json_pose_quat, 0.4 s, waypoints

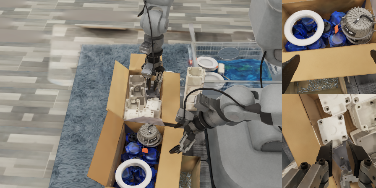R 378 -71 199, 1 15 -99, 94 -34 -4, 23. L 296 217 245, 55 -8 -83, -15 -99 -1, 100. Camera 352 844 1160, 5 -68 -74, -100 -7 -1
{"right": {"position": [0.378, -0.071, 0.199], "rotation": [0.056, -0.816, -0.573, -0.048], "gripper": 0.023}, "left": {"position": [0.296, 0.217, 0.245], "rotation": [0.019, 0.954, -0.071, 0.291], "gripper": 0.100}}

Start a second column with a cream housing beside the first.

{"right": {"position": [0.434, -0.061, 0.164], "rotation": [0.060, -0.706, -0.702, -0.063], "gripper": 0.025}}
